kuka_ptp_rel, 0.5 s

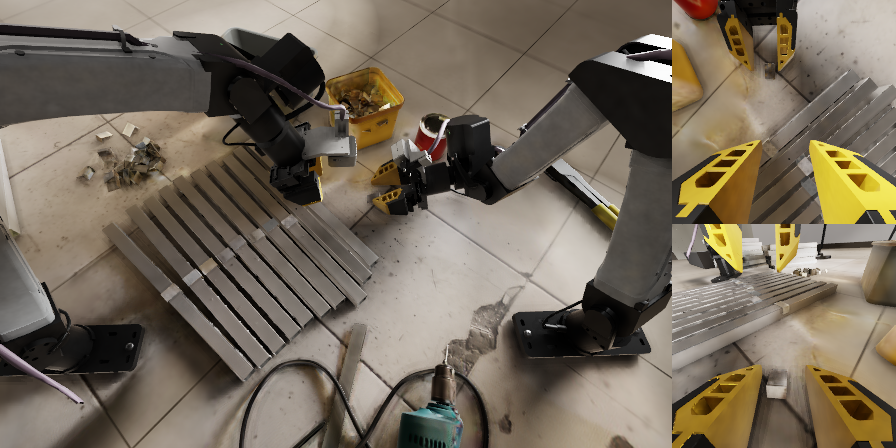R joints 27 120 40 43 -58 -31, 277 -99 23, -1 95 -30, 100 0 -2, 42. L joints -51 113 89 -46 17 36, 246 20 95, -2 -43 -90, -100 1 2, 47. Camera -86 0 547, 49 -2 -87, -3 -100 1

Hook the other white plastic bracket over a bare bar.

R: PTP_REL {A1 2.83, A2 -21.80, A3 -0.29, A4 -31.75, A5 5.41, A6 -7.43}
R: GRIP(42.3)
L: PTP_REL {A1 -0.74, A2 3.78, A3 4.87, A4 -1.12, A5 -0.44, A6 -0.88}
L: GRIP(47.1)
